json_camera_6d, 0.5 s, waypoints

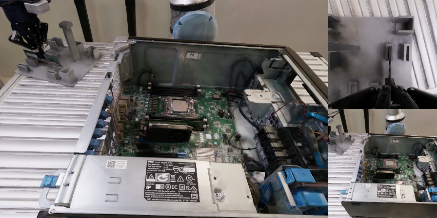R -400 -178 600, -4 69 72, -28 68 -68, 1. Camera 392, 5 -69 -72
{"arm": {"position": [-0.400, -0.178, 0.600], "rotation": [0.960, 0.230, -0.162, -0.278, 0.682, -0.676], "gripper": 0.001}}

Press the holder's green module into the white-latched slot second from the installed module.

{"arm": {"position": [-0.401, -0.184, 0.594], "rotation": [0.958, 0.236, -0.161, -0.281, 0.681, -0.676], "gripper": 0.000}}
